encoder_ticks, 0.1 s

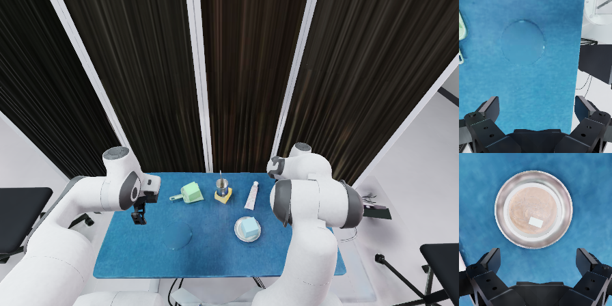R joints -1 20 -13 -120 6 140 -34, 565 -387 113, 0 -1 -100, -47 -88 1, 85. L joints 0 -41 1 -153 0 112 44, 330 257 311, 0 -1 -100, -100 -4 0, 85. Camera -112 -38 1089, 70 -3 -71, -2 -100 3
2038,2281,1900,679,2120,3640,1656,85,2052,1586,2059,309,2048,3322,2550,85

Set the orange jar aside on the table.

2024,2314,1912,701,2135,3649,1622,85,2052,1586,2059,309,2048,3322,2550,85
